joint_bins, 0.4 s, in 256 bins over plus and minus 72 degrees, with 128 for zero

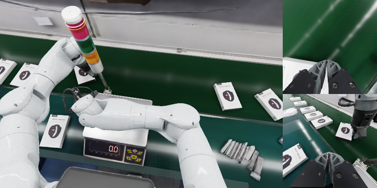R joints -28 -96 1 -89 97 33 -54, 358 293 111, 45 54 -71, 77 -64 0, 0. L joints 24 -53 -22 -45 -7 42 -64, 563 310 19, 14 -15 -98, -74 -67 0, 0. Camera 99 -42 791, 43 6 -90, 14 -99 0

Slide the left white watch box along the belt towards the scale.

128 128 128 128 128 128 128 1 123 132 141 125 139 112 114 0
